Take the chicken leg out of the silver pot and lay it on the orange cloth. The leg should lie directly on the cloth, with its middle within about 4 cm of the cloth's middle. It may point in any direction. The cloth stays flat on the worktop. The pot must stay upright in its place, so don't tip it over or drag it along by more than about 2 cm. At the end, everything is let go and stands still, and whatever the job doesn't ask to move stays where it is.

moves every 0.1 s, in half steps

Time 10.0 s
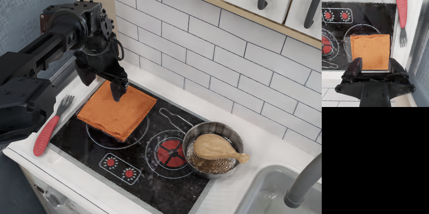C555 R479643361502600502415500553056

R513496492500516500500
R527492489502532500500
R546490479502540500500
R563488473502542500500
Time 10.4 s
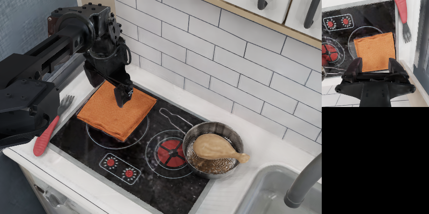C555 R483643358502600501427500569056

R569484470502542500500
R569486468502542500500
R567490466502542500500
R565492469502542500500
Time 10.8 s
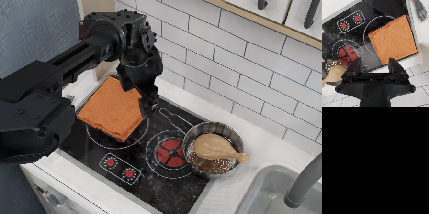C555 R495641352502600501450500586056

R567492466500544500500
R567494466500544502500
R569496466502542500500
R569496466502542500500
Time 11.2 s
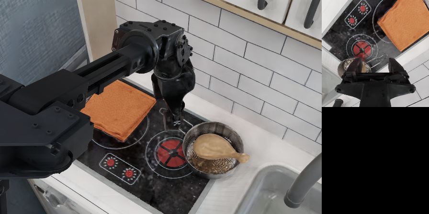C555 R507641345501600500477500597056

R565500467502542500500
R561504469502540500500
R544502481502528500500
R539504486502526500500
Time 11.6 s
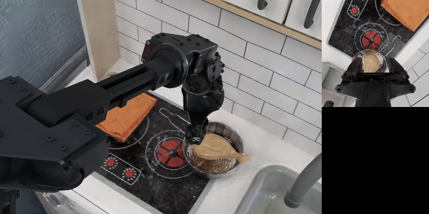C555 R516641340500600500500500600056

R535506488502526500500
R533506488500524498500
R525502493502516498500
R522502496502516498500
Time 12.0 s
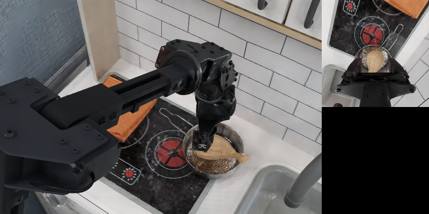C555 R519642337499600499514501599056

R522504496502522498500
R522506496502522498500
R522504496502518498500
R520506498502526498500
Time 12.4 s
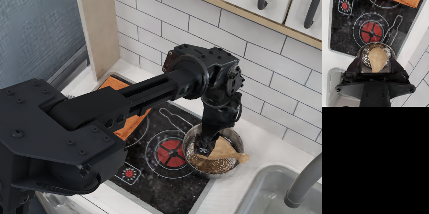C555 R521644336499600499529502596056

R520508498502536498500
R516506498502524498500
R514500500502508498500
R512498503
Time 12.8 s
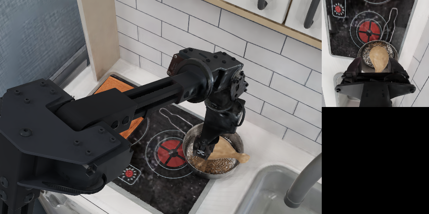C555 R522645335498600498541503591056

R510498503
R508498503
R510498501
R510498501
R510498503
R508498503
R510496503
R510498503
R510498503
R510496503
R508496503
R510498503
R514508502
R516520502
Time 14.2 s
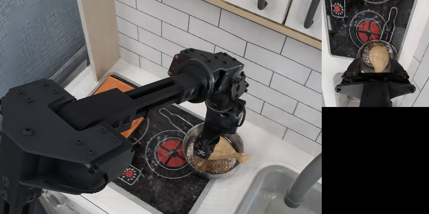C555 R522646335498600498541503591056

R516528502
R512526503
R510520501
R508516501
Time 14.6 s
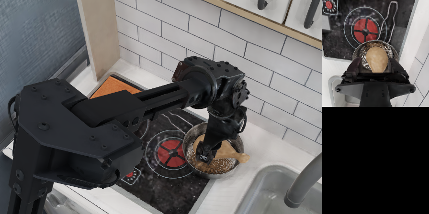C555 R523650336499600498542502591056

R508516501
R508518499
R506516499
R506514497502500500495
